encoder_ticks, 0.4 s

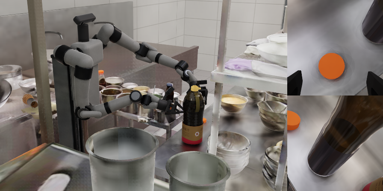R joints 12 5 -28 -123 -40 37 -22, 539 13 103, 85 38 -37, 52 -74 43, 89. L joints -46 38 -41 -72 34 27 -38, 614 174 100, 45 -56 -70, -76 -64 2, 61. Camera 911 -1595 792, -32 88 -34, 94 34 0
2186,2108,1731,648,1595,2465,1795,89,1529,2478,1579,1224,2436,2353,1611,61

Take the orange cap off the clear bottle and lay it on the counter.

2168,2145,1717,625,1596,2492,1782,90,1520,2508,1571,1192,2461,2375,1625,62
